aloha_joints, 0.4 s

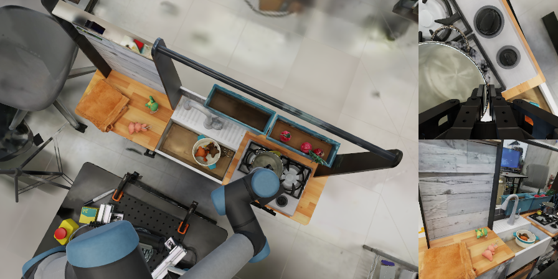R joints -218 -46 94 -143 -87 80, 625 -301 258, 11 -1 -99, -87 47 -10, 6. Camera 532 -157 1312, 13 7 -99, 47 -88 0
[-3.805, -0.802, 1.643, -2.497, -1.512, 1.404, 0.07]

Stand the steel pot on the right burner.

[-3.910, -0.654, 1.357, -2.352, -1.502, 1.281, 0.00]
